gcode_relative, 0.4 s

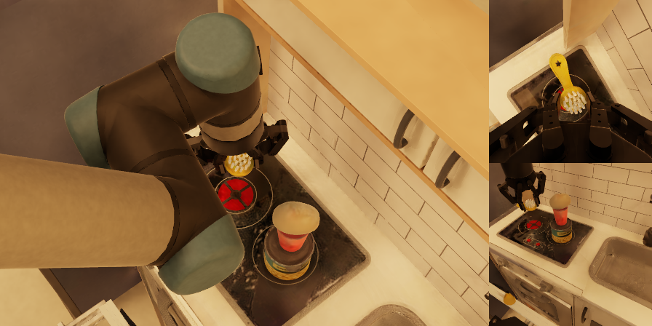R 419 90 75, 15 10 -98, 86 -51 8, 37. Camera 156 -264 814, 31 40 -86, 79 -61 0

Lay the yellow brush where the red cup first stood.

G91 G1 X6.9 Y-0.8 Z1.5 A3.1 B-0.1 C-12.1 S0.0
